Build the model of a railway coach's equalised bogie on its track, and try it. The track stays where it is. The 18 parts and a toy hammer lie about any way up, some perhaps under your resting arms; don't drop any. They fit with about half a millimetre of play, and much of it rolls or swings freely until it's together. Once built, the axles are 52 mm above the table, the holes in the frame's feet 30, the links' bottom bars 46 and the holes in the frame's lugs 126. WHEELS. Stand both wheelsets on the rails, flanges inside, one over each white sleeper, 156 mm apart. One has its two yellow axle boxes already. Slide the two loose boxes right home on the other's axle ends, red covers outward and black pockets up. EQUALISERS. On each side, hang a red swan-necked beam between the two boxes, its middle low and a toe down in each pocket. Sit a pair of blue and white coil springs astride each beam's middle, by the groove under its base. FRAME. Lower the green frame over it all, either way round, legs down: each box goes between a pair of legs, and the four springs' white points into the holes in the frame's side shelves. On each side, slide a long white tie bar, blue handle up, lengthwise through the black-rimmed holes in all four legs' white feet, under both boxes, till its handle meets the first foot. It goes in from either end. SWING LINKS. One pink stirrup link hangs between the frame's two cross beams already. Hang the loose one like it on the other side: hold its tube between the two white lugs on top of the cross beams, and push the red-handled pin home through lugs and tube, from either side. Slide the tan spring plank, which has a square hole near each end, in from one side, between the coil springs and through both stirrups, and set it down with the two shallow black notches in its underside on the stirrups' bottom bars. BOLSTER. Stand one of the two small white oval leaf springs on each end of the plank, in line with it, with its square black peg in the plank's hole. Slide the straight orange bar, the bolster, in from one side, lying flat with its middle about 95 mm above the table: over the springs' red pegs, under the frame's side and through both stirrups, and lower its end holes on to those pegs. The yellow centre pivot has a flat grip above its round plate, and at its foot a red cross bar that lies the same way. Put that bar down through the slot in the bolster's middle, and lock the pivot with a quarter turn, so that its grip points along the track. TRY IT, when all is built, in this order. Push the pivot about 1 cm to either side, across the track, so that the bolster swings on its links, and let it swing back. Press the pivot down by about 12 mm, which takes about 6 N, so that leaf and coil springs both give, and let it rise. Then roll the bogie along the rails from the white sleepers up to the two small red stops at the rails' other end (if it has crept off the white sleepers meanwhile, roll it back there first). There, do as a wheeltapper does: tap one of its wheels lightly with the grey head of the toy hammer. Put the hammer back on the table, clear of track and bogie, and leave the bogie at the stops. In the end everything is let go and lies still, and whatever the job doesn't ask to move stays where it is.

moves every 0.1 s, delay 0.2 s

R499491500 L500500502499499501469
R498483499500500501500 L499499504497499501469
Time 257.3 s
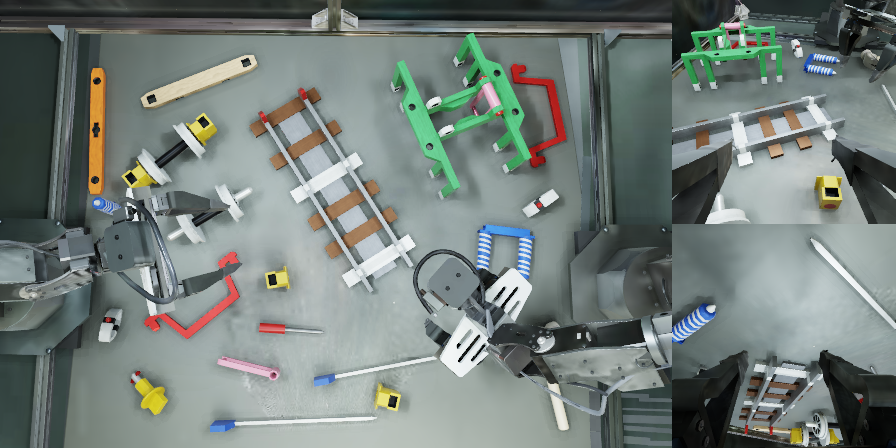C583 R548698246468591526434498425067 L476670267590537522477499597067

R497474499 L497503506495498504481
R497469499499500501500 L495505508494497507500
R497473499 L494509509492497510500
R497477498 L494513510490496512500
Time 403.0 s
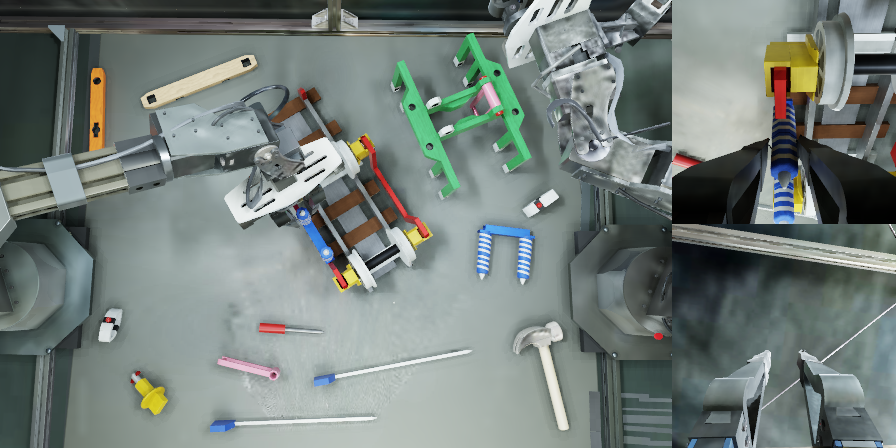C583 R543609334472500596487401496025 L497690276515597479415502448016

L499506499
L499504500
L499503500
L500503499
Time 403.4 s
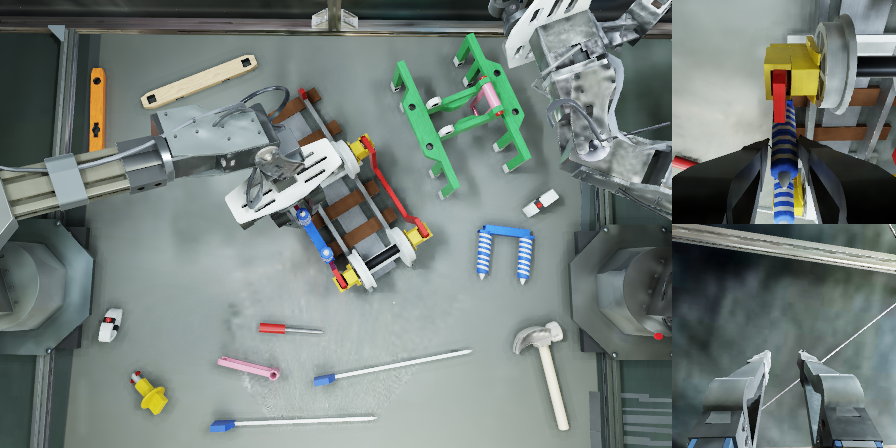C583 R543609334472500596487401496025 L497691276515597479415502448016

L499503500
L499502499
hold
hold
hold
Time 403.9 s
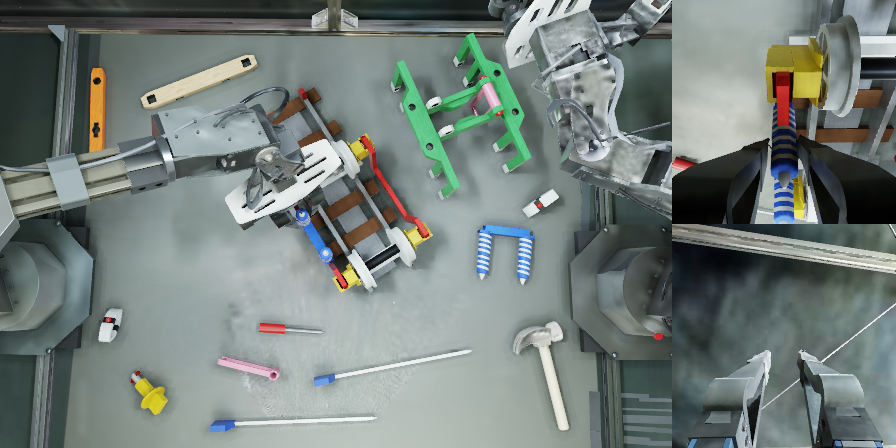C583 R543609334472500596487401496025 L497691276514597479415501448016

R496506497499500499500
R488521488495499497500
R478546475490498491500
R469572458486496484500
R469591442484495478500
R477603427483494471500
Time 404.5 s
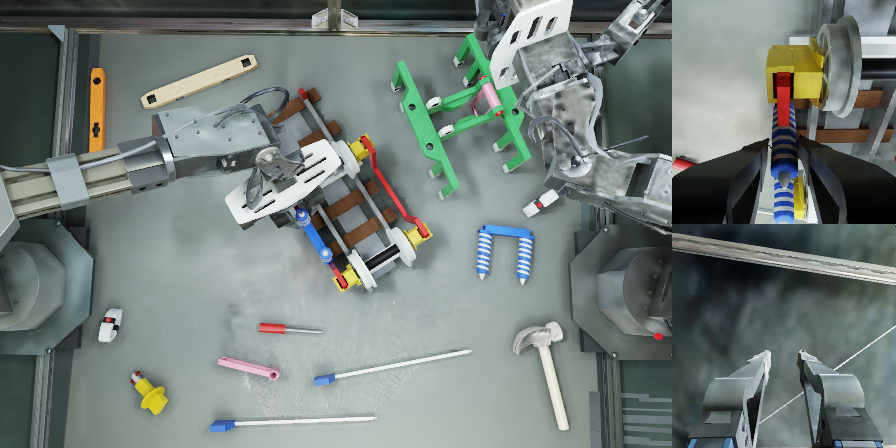C583 R537621327471511595480402505025 L497691276514597479415501448016

R493608416484495465500
R512606409487495461500
R531599409491495457500
R547585417495494456500
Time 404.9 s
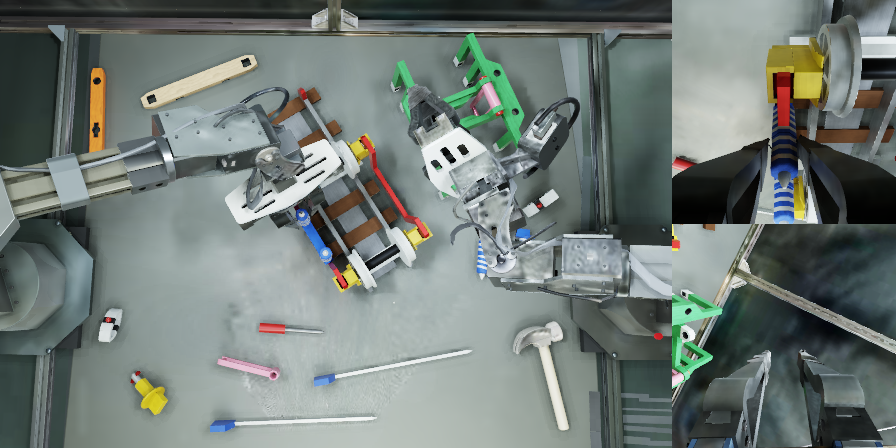C583 R532658299474540588444420520025 L497691276514597479415501448016

R559569429500495457500
R564551443504496460500
R561535458506497466500
R551523472506498473500
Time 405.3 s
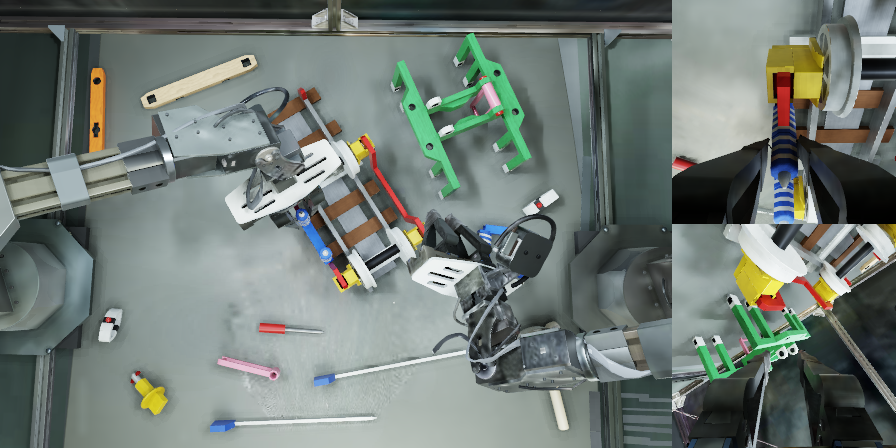C583 R551684269493551586408463515025 L497691276514597479415501448016

R536513485505500482500
R521506495503501491500
R512503501502501496500
R507502502501501497500
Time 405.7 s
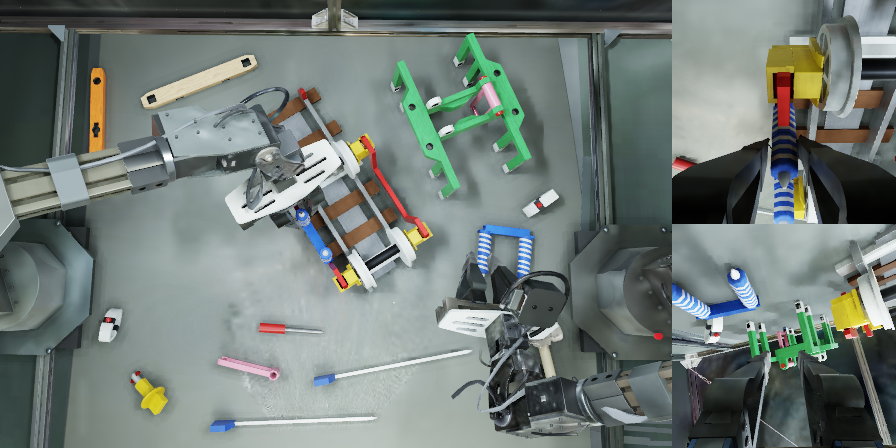C583 R560689263500549587403480512025 L497691276514597479415501448016

R506501502
R506502502
R506502502
R504501502
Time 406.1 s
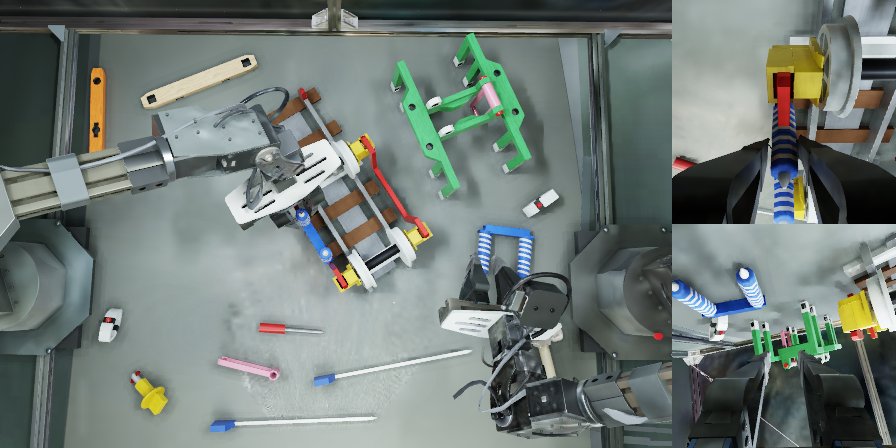C583 R561689263501548587403481512025 L497691276514597479415501448016

R502501501
hold
hold
hold
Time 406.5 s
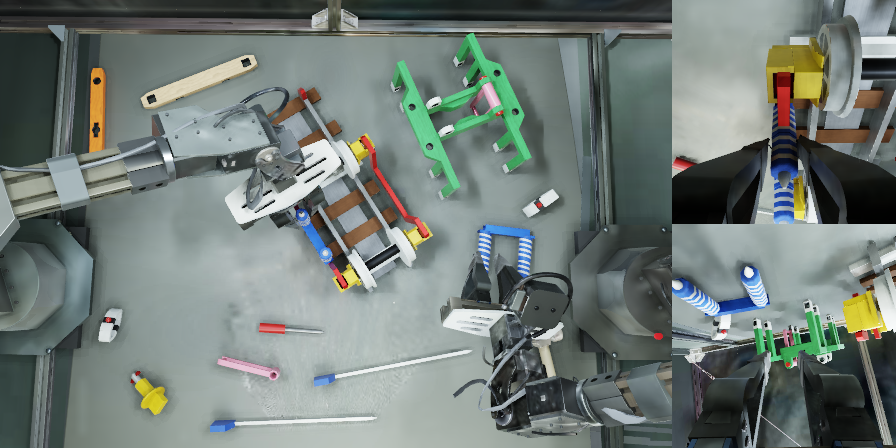C583 R562689264502548588402482512025 L497691276514597479415501448016

R500504495500500499511 L500500500500499500521
R499509490499500497511 L500500501500499500521
R502513487499499495507 L501500500500500500516
R503515487498499494500
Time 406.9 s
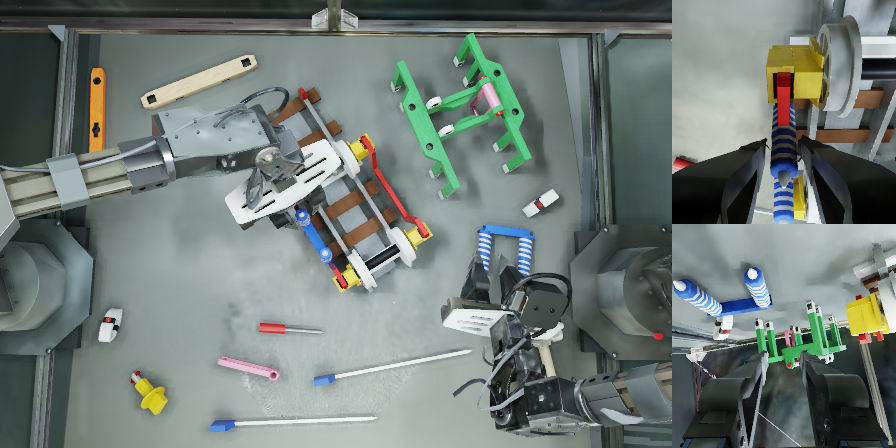C583 R563691263504547588402485513034 L497691276514597479415501448034

R501513488498499495500 L502490504500499498500
R499509490498500497500 L503479508501498497500
R497505492 L502468509501499497500
R497502494 L501458508502499496500
